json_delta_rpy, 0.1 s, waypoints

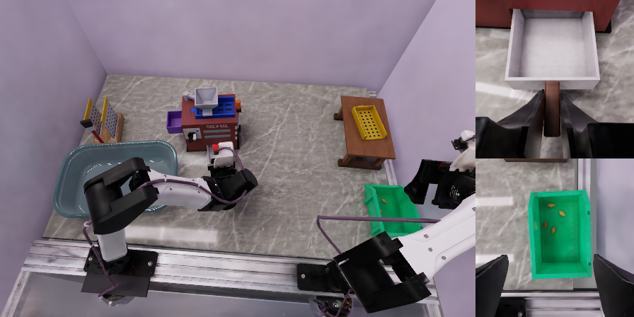R 191 -480 245, 70 0 -71, 0 -100 -1, 85. L 311 42 46, 89 19 -40, 20 -98 -2, 14. Camera -104 -37 849, 49 3 -87, 7 -100 1

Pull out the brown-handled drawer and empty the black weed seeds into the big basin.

{"right": {"position": {"x": 0.0, "y": 0.1, "z": -0.1}, "rotation": {"roll": -0.1, "pitch": -0.3, "yaw": 0.1}, "grip": 1.00}, "left": {"position": {"x": 15.8, "y": -0.4, "z": 1.5}, "rotation": {"roll": -1.4, "pitch": -3.4, "yaw": -3.9}, "grip": 0.00}}
